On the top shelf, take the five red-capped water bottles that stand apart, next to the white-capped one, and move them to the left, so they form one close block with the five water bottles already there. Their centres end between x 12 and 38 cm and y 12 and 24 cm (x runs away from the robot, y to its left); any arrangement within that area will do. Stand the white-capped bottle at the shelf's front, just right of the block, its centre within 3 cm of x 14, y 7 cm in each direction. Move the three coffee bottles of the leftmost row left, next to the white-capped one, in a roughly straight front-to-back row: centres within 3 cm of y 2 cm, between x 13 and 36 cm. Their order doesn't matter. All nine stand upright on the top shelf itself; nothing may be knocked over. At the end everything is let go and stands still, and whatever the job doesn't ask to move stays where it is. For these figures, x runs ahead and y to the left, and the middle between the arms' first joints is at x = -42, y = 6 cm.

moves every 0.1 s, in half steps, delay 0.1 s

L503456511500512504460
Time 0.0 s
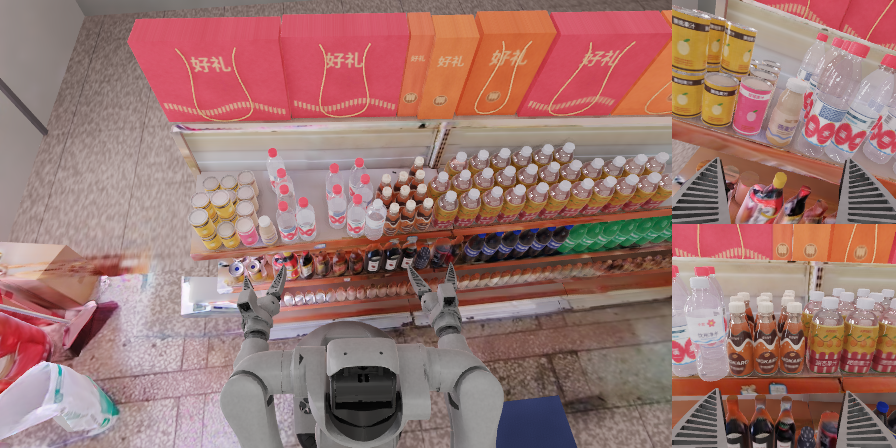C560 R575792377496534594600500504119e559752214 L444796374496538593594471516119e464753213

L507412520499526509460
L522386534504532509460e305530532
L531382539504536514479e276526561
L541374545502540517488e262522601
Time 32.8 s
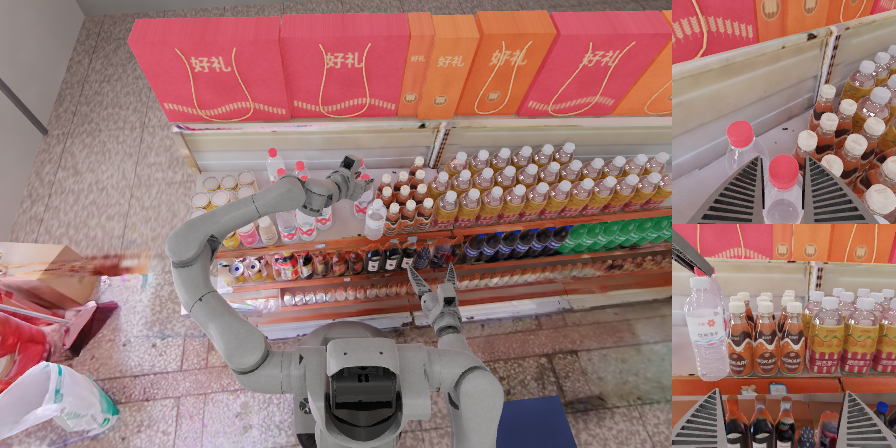C560 R575792377496534594600500504119e559752214 L526765443543564564583500444036e415702351

L500502500500500500488
L500502500500500500488
L500502500500500500488
L500488500
L500472500
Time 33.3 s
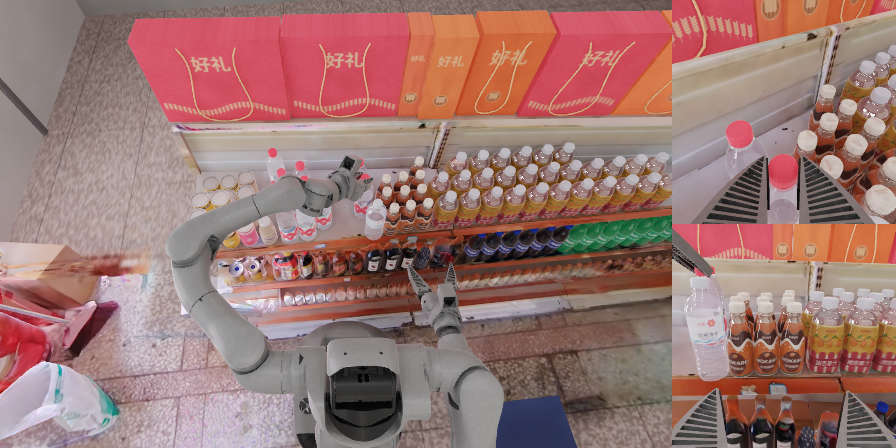C560 R575792377496534594600500504119e559752214 L526765443543564563583499444030e415702351

L500476500
L501480503
L501490503
L501490503
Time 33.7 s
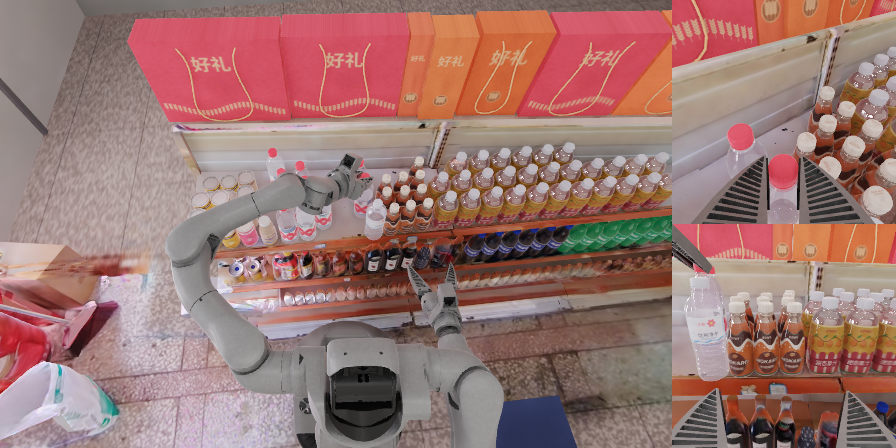C560 R575792377496534594600500504119e559752214 L526763443543564563583499444030e415700351

L501490503
L500490500
L500494500
hold
hold
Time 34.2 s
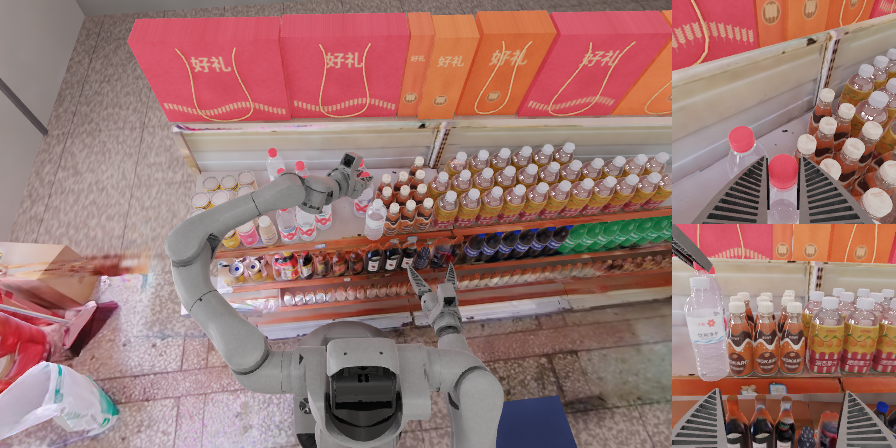C560 R575792377496534594600500504119e559752214 L526762443543564563583500444030e415700351

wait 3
L486498496
L469498493
L446500501
L431502506
L447502508
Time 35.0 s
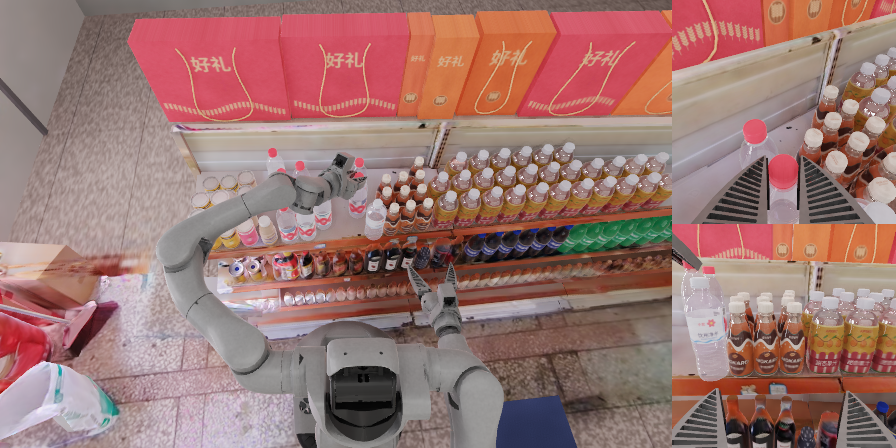C560 R575792377496534594600500504119e559752214 L517761443544564563583499444030e409700346

L448504514
L439504520
L448504521
L446504524
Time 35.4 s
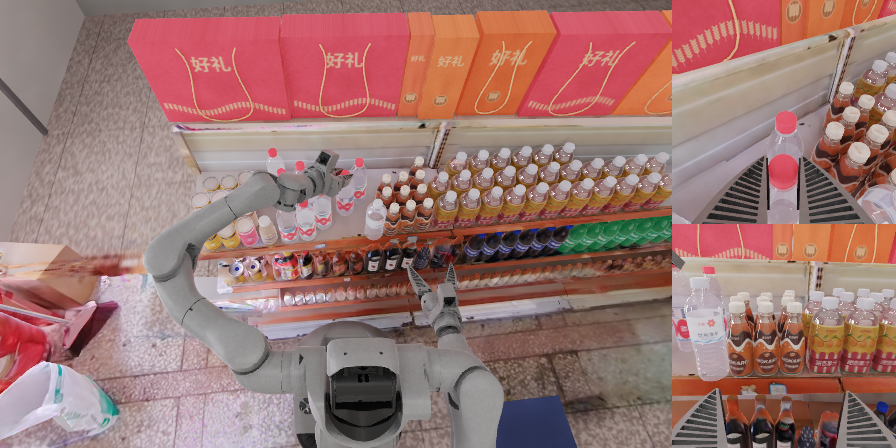C560 R575792377496534594600500504119e559752214 L508761445544564563582500443030e405700342

L442504528
L450504526e488512488
L456504520e489514491
L460512516
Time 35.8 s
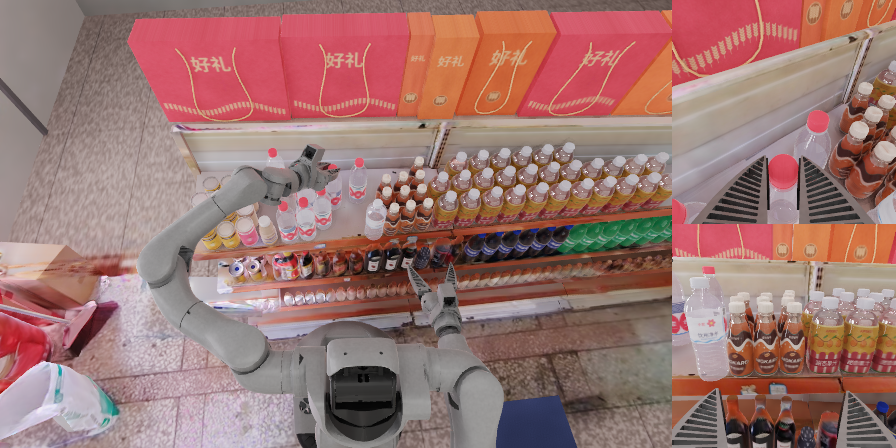C560 R575792377496534594600500504119e559752214 L499760450544563564582500443030e402701339

L454512519
L465504516
L473508510
L479510508
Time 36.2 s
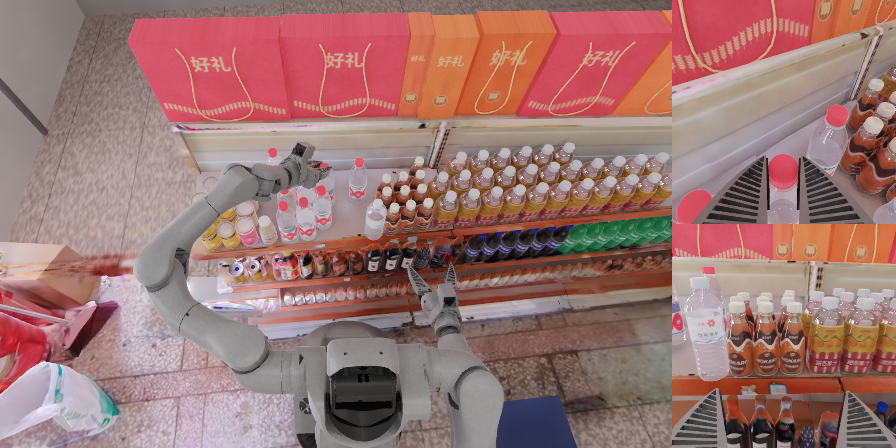C560 R575792377496534594600500504119e559752214 L492762452544564563583500444030e400701337

L482512508
L485510505
L491512504
L495516504
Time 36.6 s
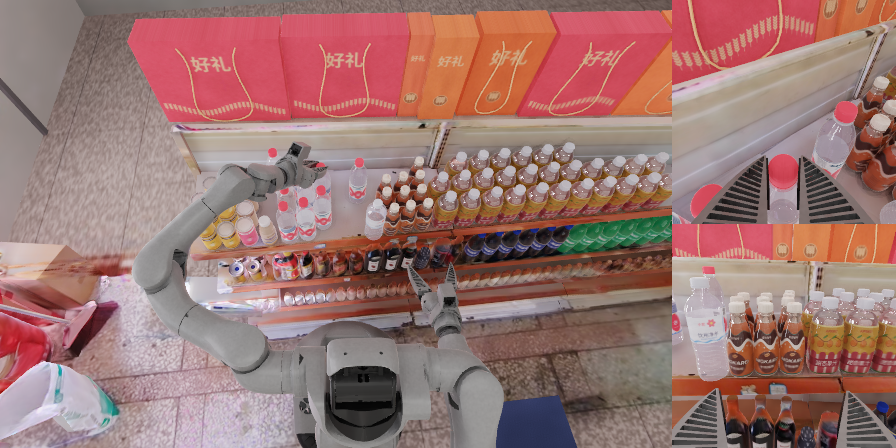C560 R575792377496534594600500504119e559752214 L489763453543564563583500444030e399702336

L498518503
L499516502
L501514503
L502510501500500500516
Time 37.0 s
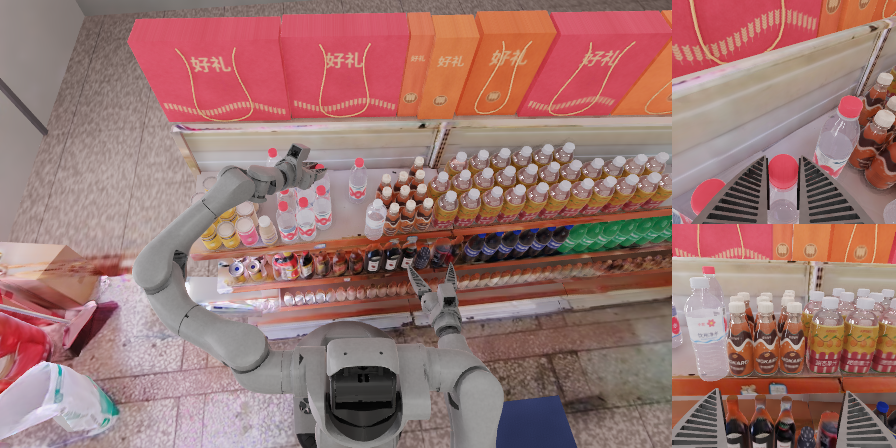C560 R575792377496534594600500504119e559752214 L489765454543564564583500444030e399703336

L500508500500500500516
L500508500500500500512
L501510498
L501510498
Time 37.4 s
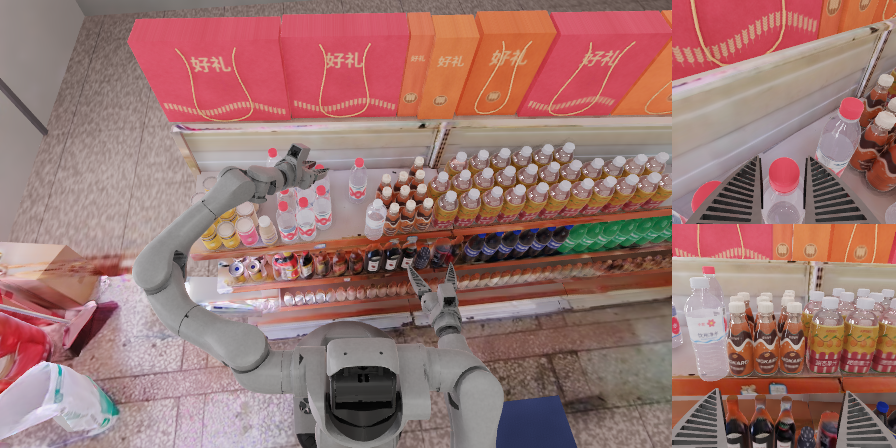C560 R575792377496534594600500504119e559752214 L489765454543564564583500444044e399703336

L501510498
L500508500
L500504500
hold
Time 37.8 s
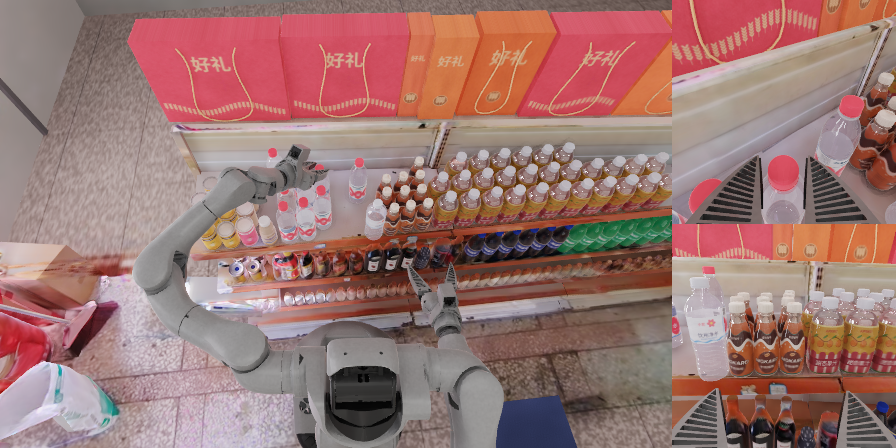C560 R575792377496534594600500504119e559752214 L489766454543564564583500444044e399703336

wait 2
L500470500500500500505
L500438500500500500505
L515432502499500502507
L530446504501500503505
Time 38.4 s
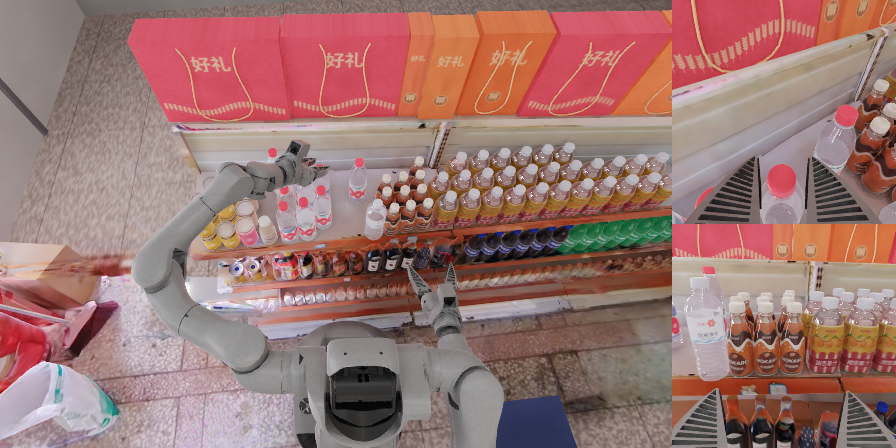C560 R575792377496534594600500504119e559752214 L490758454543564563583499444050e401700337

L554470504
L568488503
L557496501
L556498503e528514531
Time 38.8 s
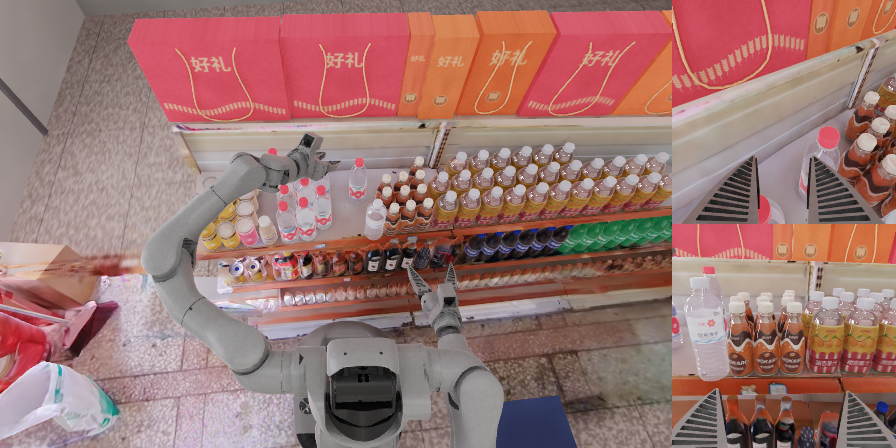C560 R575792377496534594600500504119e559752214 L500755454542564564583501444052e405698342

L558500504e530516532
L558514497
L534508497
L528504500
